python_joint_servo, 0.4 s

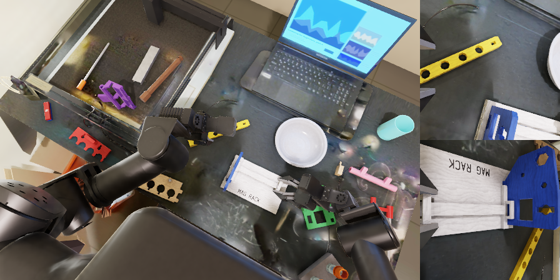R joints -21 -43 54 -77 -8 -5 54, 356 -145 29, -5 71 -71, 100 7 0, 35. L joints 1 19 -28 -116 -61 53 -75, 387 142 105, 30 -24 -92, -91 -37 -20, 47. Camera 166 16 899, 24 13 -96, 49 -87 0
right.servo_j([-0.366, -0.757, 0.936, -1.337, -0.136, -0.083, 0.948])
right.gripper.move(0.035)
left.servo_j([0.025, 0.327, -0.493, -2.022, -1.062, 0.922, -1.301])
left.gripper.move(0.047)

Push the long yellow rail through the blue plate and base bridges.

right.gripper.move(0.000)
left.servo_j([0.068, 0.289, -0.430, -1.972, -0.989, 1.207, -1.230])
left.gripper.move(0.048)
